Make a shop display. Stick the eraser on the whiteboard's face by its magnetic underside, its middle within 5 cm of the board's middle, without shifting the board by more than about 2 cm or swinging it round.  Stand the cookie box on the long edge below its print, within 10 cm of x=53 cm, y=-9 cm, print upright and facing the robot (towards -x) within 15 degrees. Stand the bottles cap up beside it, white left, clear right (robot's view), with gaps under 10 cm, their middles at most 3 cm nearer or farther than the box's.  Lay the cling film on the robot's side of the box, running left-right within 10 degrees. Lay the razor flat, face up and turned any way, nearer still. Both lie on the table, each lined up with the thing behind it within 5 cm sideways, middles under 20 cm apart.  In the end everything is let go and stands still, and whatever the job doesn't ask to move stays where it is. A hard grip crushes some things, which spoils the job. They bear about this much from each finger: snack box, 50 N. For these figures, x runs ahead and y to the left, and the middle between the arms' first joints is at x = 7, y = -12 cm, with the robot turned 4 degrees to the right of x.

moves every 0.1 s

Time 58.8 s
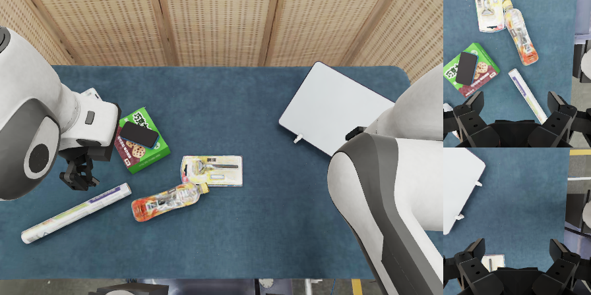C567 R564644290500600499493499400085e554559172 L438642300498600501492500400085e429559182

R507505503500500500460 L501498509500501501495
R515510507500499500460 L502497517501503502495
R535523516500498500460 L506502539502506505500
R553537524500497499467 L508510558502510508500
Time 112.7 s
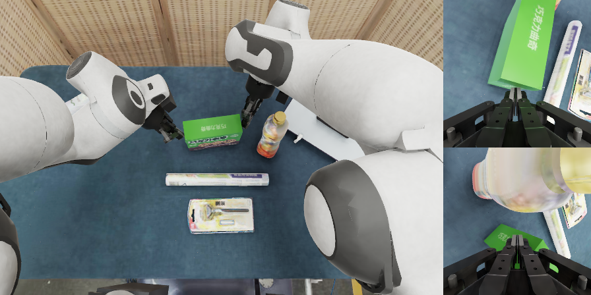C567 R518688344476590463458456421001e548573263 L471688338545589498537480409001e434557251

R494500490 L505497520
R494500489 L505498516
R494500489 L504500511
R494499490 L504500505
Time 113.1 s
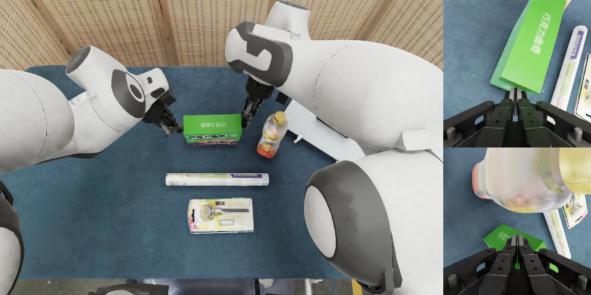C567 R518688344477590464458457420001e548572263 L471688342546589500537481409001e434558253

R495499491 L505500501
R495499492 L505500498
R496499495 L506500497
R496499498 L506500497
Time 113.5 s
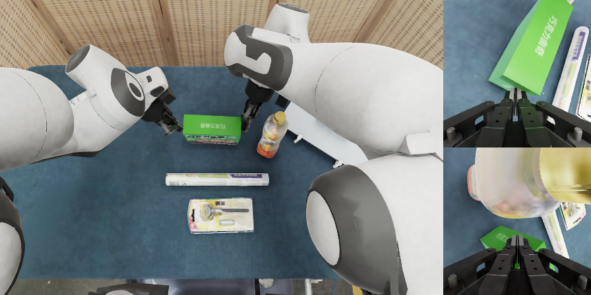C567 R518688342477590463458457420001e548571262 L471688343546589500538481409001e434558253

R495499500 L506500497
R496499501 L505499497
R496499502 L505499497
R495499502 L505499497
R495499502 L505499497
R495498502 L505499496
R495498503 L505499496
R495498503 L505499496
R496498503 L505499496
R495498505 L506499498
R495498507 L506499500
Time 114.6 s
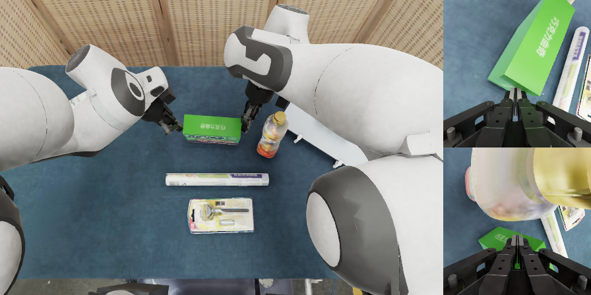C567 R518688341477590463458456421001e548571261 L471688343546589500538481409001e433558254

R495498512 L506499505
R494498517 L506499509
R494498523 L506500513
R494499528 L505500514
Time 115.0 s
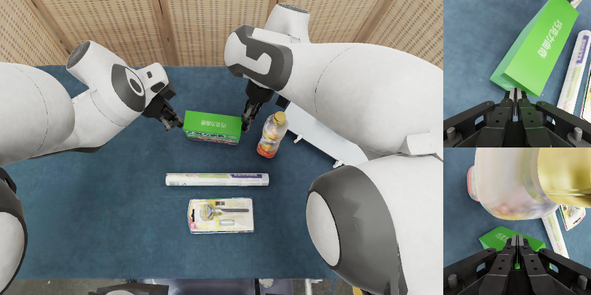C567 R518688342477590464457457420001e548571262 L471688347547588502538481409001e433559256

R493499528 L505501511
R493499526 L504501507
R493499520 L504500502
R493499516 L504499498
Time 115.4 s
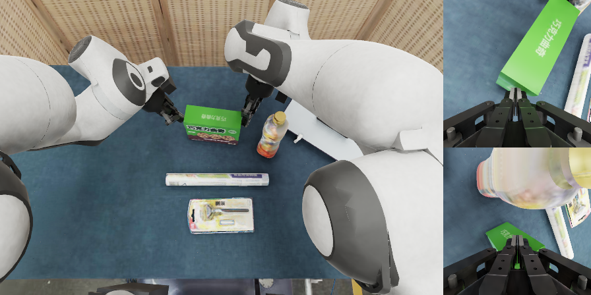C567 R518688346477591465457458420001e547573264 L471688351547588502538482409001e432560259

R493499513 L504499495498502501499
R493498511 L504499493498502501499
R493498511 L504499493498502501499
R493498511 L504499493498502501499
R493498511 L504499493498502501499
R493498511 L504499493498502501499
R493498510 L504499492498502501499
R493498510 L504499492498502501499
R493498510 L504499492498502501499
R493498510 L504499492498502501499
R493498510 L504499492498502501499
R498498510 L499499492498502501499
R504498510 L494499492498502501499
R509498510 L489499492498502501499
R514498510 L483499492498502501499
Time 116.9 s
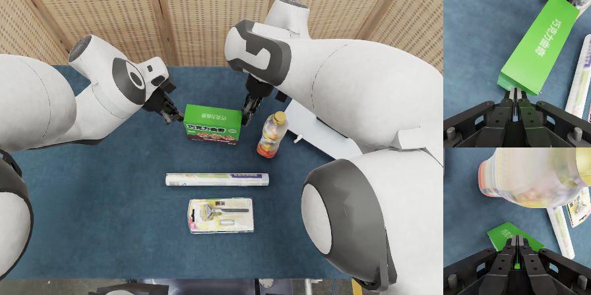C567 R518688346477591465457458420001e547573264 L471688351547588502538481409001e432561259

R515498510 L483499492498502501499
R516498510 L482499493498502502499
R516498510 L482499493499502502499
R516498510 L482499493499502502499
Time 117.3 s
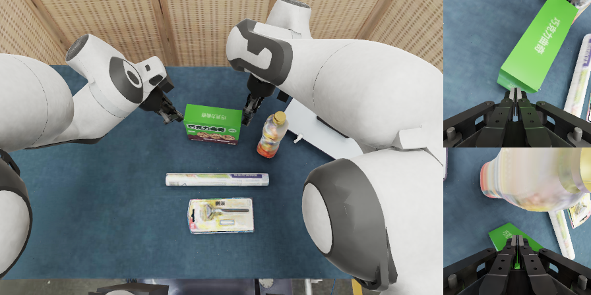C567 R519688347477591465458458419001e548573264 L470688351548588501538480410001e432561259

R516493510 L481494493499502502499
R515487511 L480488493499502502499
R515473513 L477474493500502503499
R516461515 L473462493500502503499
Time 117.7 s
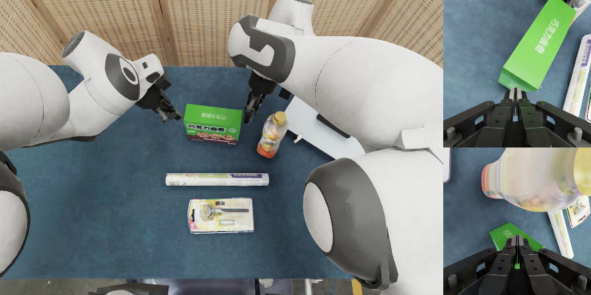C567 R520685348476591465458458420001e548573264 L469685352549587501538480410001e432560258

R506455515503496499540 L459459494500501504540
R497454514508493497540 L447462494500499505540
R477463508516487493540 L427478497501497506540
R459473503522482489540 L413494498501495507540
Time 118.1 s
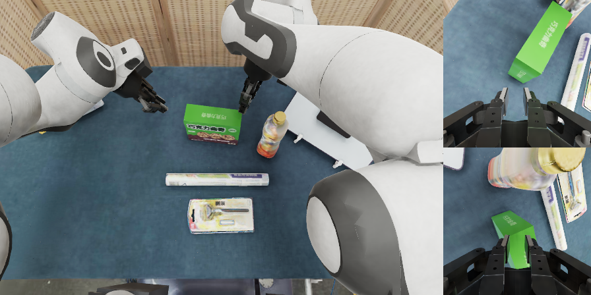C567 R515674351480594472464467413025e546569259 L457676355547588504540483410026e430558253

R448484499525479486540 L404507500502495507540
R446490495526478485540 L401514501502495507540
R462494496521484487540 L401517503502496507540
R479495499516490489537 L402519507503496507537
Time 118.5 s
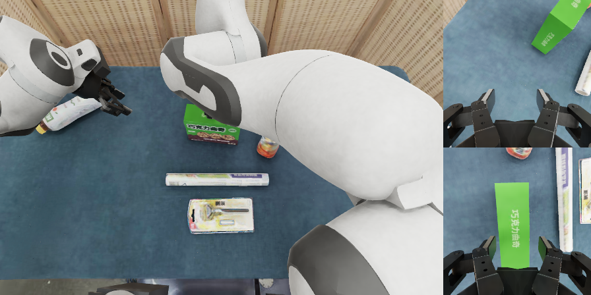C567 R495671349495599491482490402057e540565251 L433678357543590509547487412056e426558253

R500496504510496493528 L403520510503496507528
R513496509506500495519 L402521511503496507520
R518496511503503497510 L402521512503496507511
R519496512502503497500 L401521512504496507500
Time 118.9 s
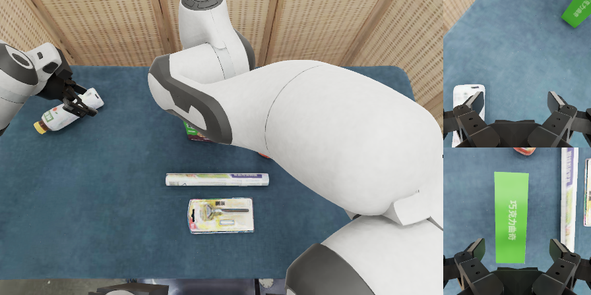C567 R491671348499600498488498401085e538563248 L403684361537591516553493416085e417563259

R517497511502503497500 L405520512504496507500
R517497511502503497500 L409518511503496507500
R514497509502503498500 L427514508502497506500
R510497508502503498500 L443511506501499505500
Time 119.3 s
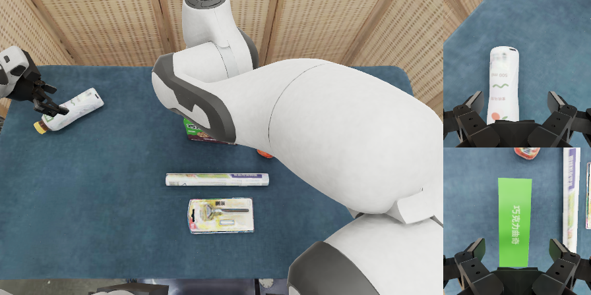C567 R493671349500600499488499401084e539563248 L380689366533592522559498419085e410568265

R509497507501503498500 L464506502501500504500
R507498505 L478503498500501503500
R505498504 L485500495499502503500
R502499503 L488498493499502503500
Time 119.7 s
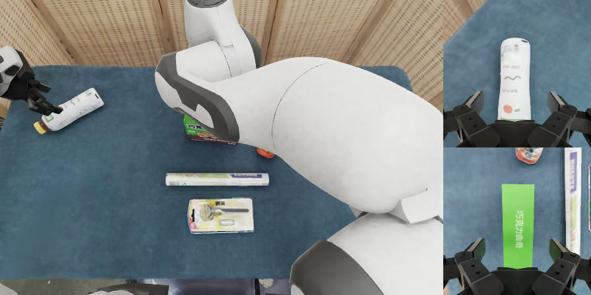C567 R496670350501600500485500401084e539563248 L376690368532592523559499419085e408571267

L488498492499502503500
L489498492499502503500
L490498492
L492498493
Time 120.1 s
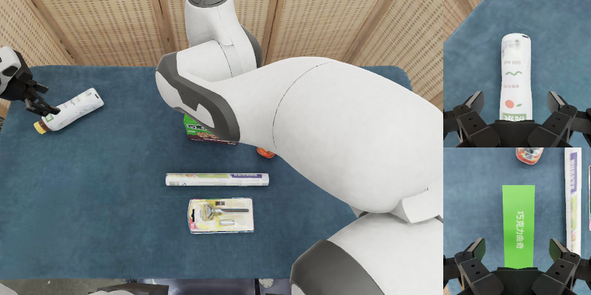C567 R496670350501600500485500401084e539563248 L374690367530593522558500419085e407571267

L496497495
L499497497
L502497498
L503497499
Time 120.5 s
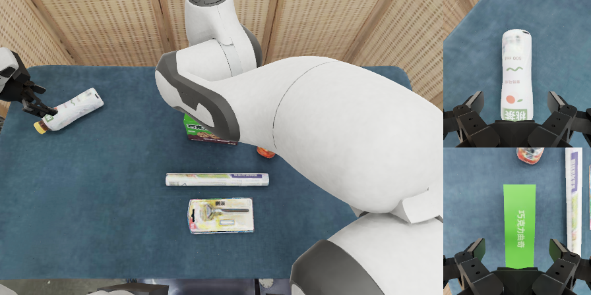C567 R496670351501600500485500401084e539563248 L373690366530593521558500418085e407571267

L503498498
L503499498
L503500498
L503500498
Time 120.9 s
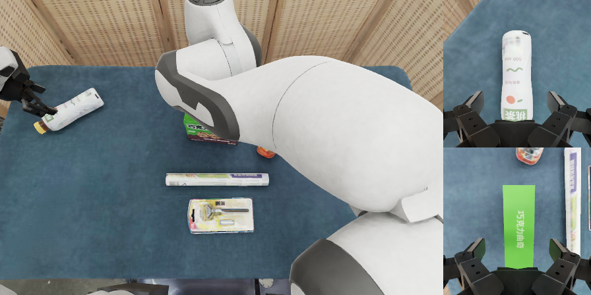C567 R496670351501600499485500401084e539563249 L373690366530593522558500418085e407571267

L502500498
L502500498
L502500499
L501500499
